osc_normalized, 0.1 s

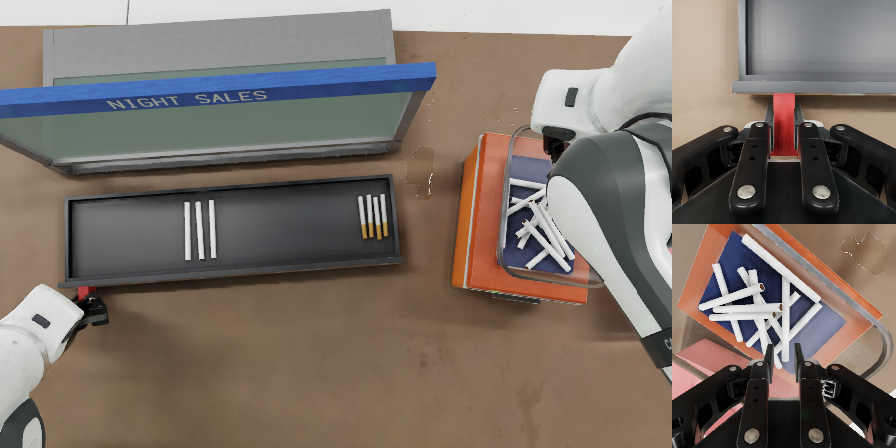R 608 -298 215, -10 -10 -99, 88 46 -13, 23. L 449 401 44, 34 3 -94, 8 -100 0, 18. Camera 446 18 877, 15 -2 -99, 0 -100 2

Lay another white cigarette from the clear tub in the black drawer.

[0.000, 0.000, -0.016, 0.000, 0.000, 0.000, 0.46, 0.000, 0.000, 0.000, 0.000, 0.000, 0.000, 1.00]
